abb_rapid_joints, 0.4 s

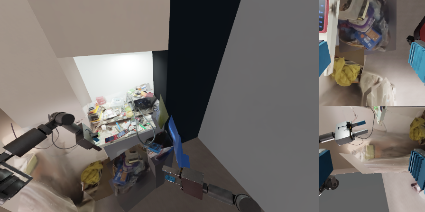R joints 90 -92 66 100 60 -47 -152, 294 -34 184, 41 89 -21, -8 -19 -98, 74. L joints -129 -58 127 -74 -55 80 36, 493 413 126, 17 -25 -95, -83 -56 0, 74. Torso joints 222. Base. Camera 56 1 757, 81 0 -58, 0 -100 0
T_ROB_R: MoveAbsJ [90.2,-92.2,65.5,100.0,59.8,-47.0,-152.4], vmax, fine, tool0;
T_ROB_R: g_MoveTo 74.0;
T_ROB_L: MoveAbsJ [-129.1,-58.2,126.7,-74.3,-55.3,79.7,36.2], vmax, fine, tool0;
T_ROB_L: g_MoveTo 74.0;
Set_torso [222.0];
Set_base [0.0,0.0,0.0];

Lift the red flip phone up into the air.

Set_base [20.7,-1.8,-1.2];
